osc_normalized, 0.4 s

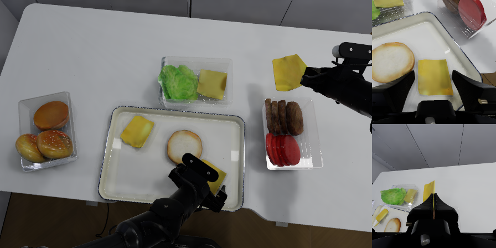R 510 -245 185, 67 34 -66, 19 -94 -29, 1. L 265 -36 25, 49 -35 -80, -49 -87 8, 89. Camera 156 11 759, 33 3 -95, 11 -99 1

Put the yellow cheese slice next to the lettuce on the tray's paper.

[0.000, 0.000, 0.000, 0.000, 0.000, 0.000, 1.00, 0.017, 0.018, 0.279, -0.008, -0.021, 0.005, -0.80]
